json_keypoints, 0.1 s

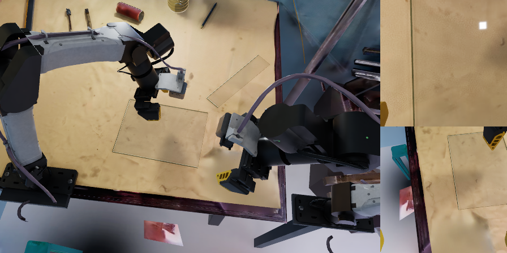R 38 -85 249, 12 69 -71, 98 -18 0, 93. L 244 96 79, -12 -32 -94, -99 7 10, 93. Camera -193 -21 820, 45 3 -89, 11 -99 2
{"right": {"points": [23.5, -167.7, 334.8, -17.3, -74.7, 249.5, 94.0, -95.0, 249.1]}, "left": {"points": [257.8, 134.9, 192.0, 187.8, 100.0, 84.9, 300.1, 91.8, 73.9]}}

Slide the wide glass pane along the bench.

{"right": {"points": [23.7, -167.7, 335.0, -17.5, -74.7, 249.7, 94.4, -95.0, 249.2]}, "left": {"points": [265.5, 132.8, 160.5, 189.4, 99.7, 56.8, 301.8, 90.8, 39.8]}}
